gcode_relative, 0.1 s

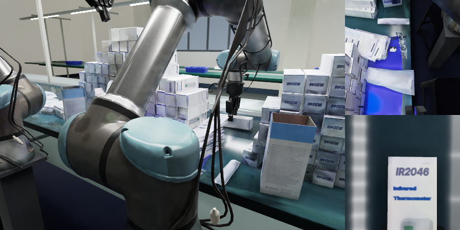R 740 -175 38, 0 -1 -100, 100 0 0, 48. L 260 94 443, 0 -34 -94, -100 0 0, 6. Camera -245 -486 347, 80 53 -29, 55 -84 0

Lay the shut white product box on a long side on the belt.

T1 G91 G1 X0.3 Y0.3 Z-0.2 A0.0 B0.0 C0.0 S47.0
T2 G91 G1 X0.0 Y0.0 Z0.0 A0.0 B0.0 C0.0 S6.1
